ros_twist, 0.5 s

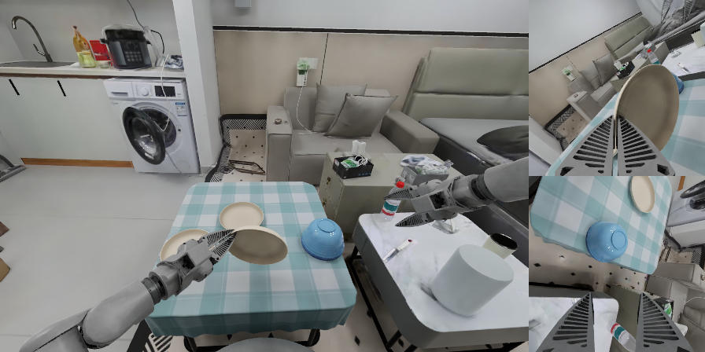R 547 -402 260, 58 21 -79, 74 27 61, 78. L 491 110 209, 81 -55 -22, -57 -61 -55, 3. Base. Camera 44 21 713, 84 -1 -55, -1 -100 2

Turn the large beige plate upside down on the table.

right_twist: {linear: {x: 0.000, y: 0.000, z: 0.000}, angular: {x: 0.00, y: 0.00, z: 0.00}}
right_gripper: {position: 0.080}
left_twist: {linear: {x: 0.061, y: -0.048, z: -0.009}, angular: {x: 1.00, y: -0.98, z: -0.12}}
left_gripper: {position: 0.000}
cmd_vel: {linear: {x: 0.000, y: 0.000}, angular: {z: 0.000}}
